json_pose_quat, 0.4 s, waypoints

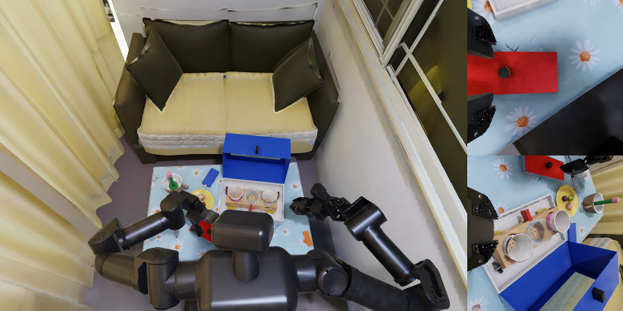R 331 -246 248, 41 59 -70, 82 -57 -1, 0. L 303 150 96, -14 -21 -97, -84 54 0, 46. Camera -143 45 1392, 54 -3 -84, -5 -100 1
{"right": {"position": [0.331, -0.246, 0.248], "rotation": [0.181, -0.818, -0.424, -0.343], "gripper": 0.000}, "left": {"position": [0.303, 0.150, 0.096], "rotation": [0.112, 0.474, -0.872, 0.060], "gripper": 0.046}}

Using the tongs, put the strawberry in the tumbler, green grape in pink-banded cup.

{"left": {"position": [0.330, 0.222, 0.108], "rotation": [0.028, 0.280, -0.959, 0.033], "gripper": 0.054}}
